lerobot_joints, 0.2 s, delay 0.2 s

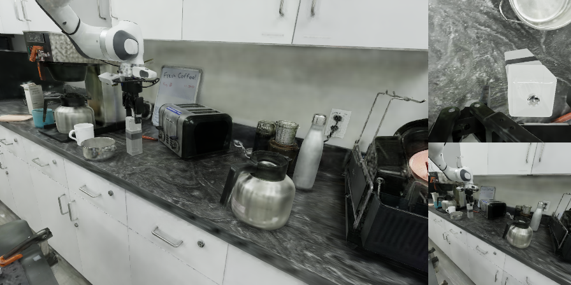R joints 25 18 2 -104 0 122 35, 560 286 141, -2 -1 -100, 16 99 -1, 87. Camera 128 -471 379, 74 58 -35, 64 -76 9
{"j1.pos": 24.7, "j2.pos": 18.3, "j3.pos": 2.3, "j4.pos": -104.2, "j5.pos": -0.3, "j6.pos": 121.9, "j7.pos": 35.0, "grip.pos": 98}

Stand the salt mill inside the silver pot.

{"j1.pos": 25.1, "j2.pos": 19.2, "j3.pos": 2.0, "j4.pos": -105.1, "j5.pos": -0.5, "j6.pos": 124.9, "j7.pos": 35.7, "grip.pos": 29}
